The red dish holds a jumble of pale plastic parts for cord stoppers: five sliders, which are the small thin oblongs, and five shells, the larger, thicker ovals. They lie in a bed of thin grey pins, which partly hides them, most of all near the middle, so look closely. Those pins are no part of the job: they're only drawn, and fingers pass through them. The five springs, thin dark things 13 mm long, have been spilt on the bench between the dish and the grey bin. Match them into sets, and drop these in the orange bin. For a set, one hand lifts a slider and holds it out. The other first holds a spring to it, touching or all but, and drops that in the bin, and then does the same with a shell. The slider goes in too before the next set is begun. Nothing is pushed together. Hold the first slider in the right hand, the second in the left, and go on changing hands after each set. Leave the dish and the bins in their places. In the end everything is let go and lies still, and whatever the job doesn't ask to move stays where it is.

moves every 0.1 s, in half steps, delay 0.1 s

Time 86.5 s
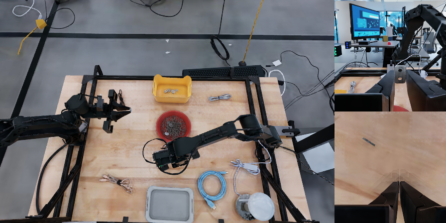C565 R510748300497600500592503540001 L462694341599487497497499400008

R472420531497472528500
R472426533498472530500
R472432537502470532500
R468434538506468534500
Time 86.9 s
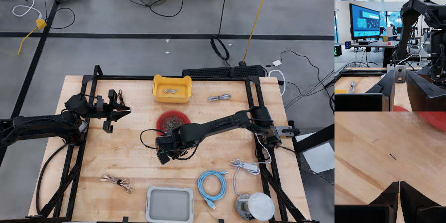C565 R505734307477597496580521557001 L462694341599487497497499400008

R468438538508466536500
R468440538510466537500
R466442540514468537500
R466442538518470537500
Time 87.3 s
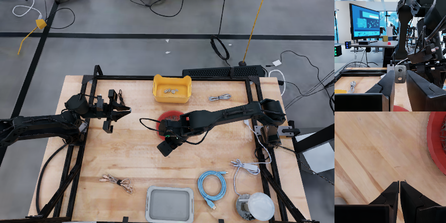C565 R498723315455589495558533575001 L462694341599487497497499400008

R464444538522470537500
R464446540524472537500
R462444542526474537500
R462446542528476536500
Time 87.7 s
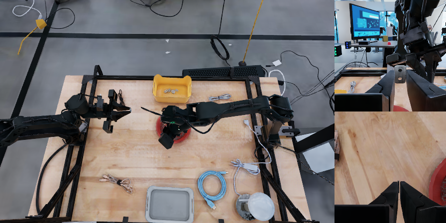C565 R491713323435576497533532589001 L462694341599487497497499400008

R460446542530478534500
R458446542532478532500
R454446542532482532500
R450448541532484530500
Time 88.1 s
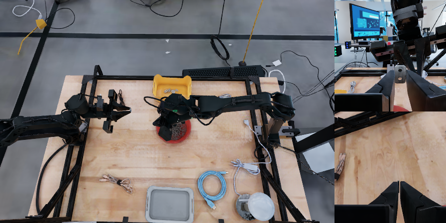C565 R482703331420561500513517598001 L462694341599487497497499400008

R442450543531488526500
R436454539529490524500
R434466529517494515500
R437478519506498508500
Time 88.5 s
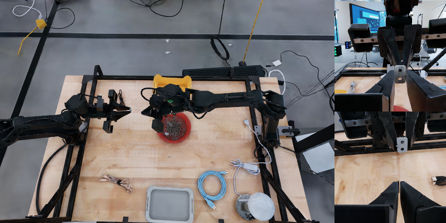C565 R469696339412548504504500600001 L462694341599487497497499400008

R458486508
R474492505
R490494499
R496494500
